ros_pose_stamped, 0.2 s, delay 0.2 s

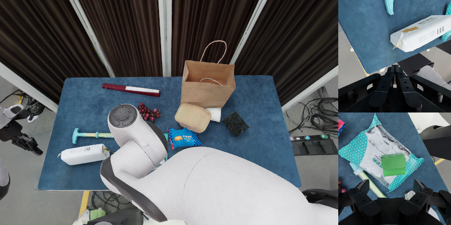R 343 120 147, -3 10 -99, -81 58 8, 85. L 332 505 150, -42 -38 -82, -11 -88 46, 1. Camera 182 -27 874, 40 1 -91, 0 -100 -1
right_pose: {position: {x: 0.3433, y: 0.1198, z: 0.1473}, orientation: {x: -0.457, y: 0.888, z: 0.052, w: 0.011}}
right_gripper: {position: 0.0850}
left_pose: {position: {x: 0.3325, y: 0.5053, z: 0.1505}, orientation: {x: 0.949, y: -0.103, z: -0.199, w: 0.220}}
left_gripper: {position: 0.0012}

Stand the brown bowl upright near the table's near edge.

right_pose: {position: {x: 0.3430, y: 0.0446, z: 0.1684}, orientation: {x: -0.384, y: 0.919, z: 0.088, w: 0.033}}
left_pose: {position: {x: 0.3323, y: 0.5053, z: 0.1502}, orientation: {x: 0.949, y: -0.103, z: -0.199, w: 0.220}}
left_gripper: {position: 0.0000}
